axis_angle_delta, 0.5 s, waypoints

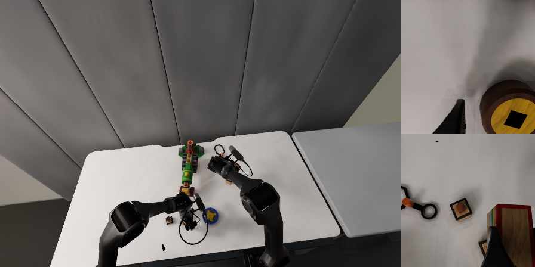R 415 -243 143, 34 -51 -79, -87 -49 -5, 31. L 227 12 22, 1 -2 -100, -93 -37 0, 75. Camera -75 -47 1007, 65 -4 -76, -9 -100 -3

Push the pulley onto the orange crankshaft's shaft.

right gripper: 0.0
left position: -0.2 0.6 -0.9; rotation: 0.53 0.39 0.75 1.3; gripper: 7.5
